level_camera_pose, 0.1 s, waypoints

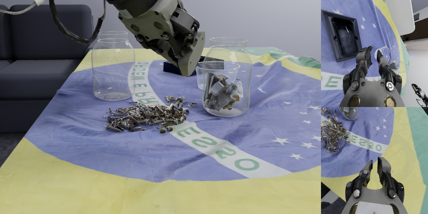R 38 97 523, 53 72 44, 74 -15 -66, 13. L 77 110 1211, 83 55 -9, 37 -67 -64, 12. Camera 266, 0 29 96, 100 0 0
R510524381553572544574485434013 L519527553583555491537433436012

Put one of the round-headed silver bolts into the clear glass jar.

R508528387543578546585482451012 L515519546586548482529426440011
